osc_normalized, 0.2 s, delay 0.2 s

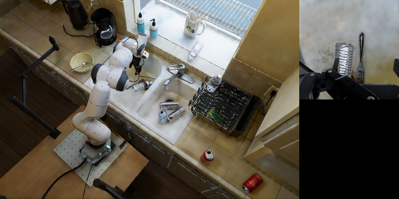R 577 204 -45, -38 1 -92, 28 95 -10, 88. Camera -112 -551 1417, 35 29 -89, 64 -77 0

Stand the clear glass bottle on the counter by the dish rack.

[0.140, -0.193, -0.206, -0.037, -0.059, -0.040, -1.00]
